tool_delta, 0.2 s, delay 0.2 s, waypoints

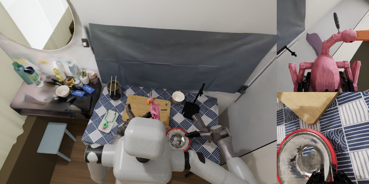R 359 1177 414, -50 83 25, 80 34 48, 15. L 108 966 496, 77 -60 22, -29 -64 -71, 62. Camera 1243, 0 83 56, 100 0 0

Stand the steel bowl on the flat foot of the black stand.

R500500518500500499485 L499500500500500500459
